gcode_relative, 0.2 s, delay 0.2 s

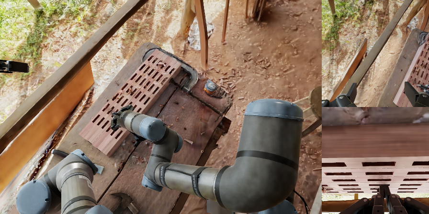R 353 206 96, 38 60 -71, -85 53 0, 7. L 371 467 413, 45 -1 -89, 2 -100 2, 88. Camera 41 0 1004, 37 1 -93, 7 -100 2

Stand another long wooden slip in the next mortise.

T1 G91 G1 X0.0 Y0.0 Z0.0 A0.0 B0.0 C0.0 S0.0
